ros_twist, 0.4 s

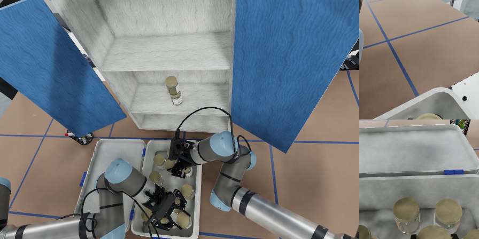R 432 16 105, 0 72 -70, 100 0 -1, 47. L 230 -56 107, -33 -57 -75, -87 50 0, 48. Camera 149 -198 923, 51 20 -84, 10 -98 -18

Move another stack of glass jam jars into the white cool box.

right_twist: {linear: {x: 0.000, y: 0.000, z: -0.023}, angular: {x: 0.00, y: 0.00, z: 0.00}}
right_gripper: {position: 0.012}
left_twist: {linear: {x: -0.001, y: 0.001, z: -0.023}, angular: {x: 0.00, y: 0.00, z: 0.00}}
left_gripper: {position: 0.013}
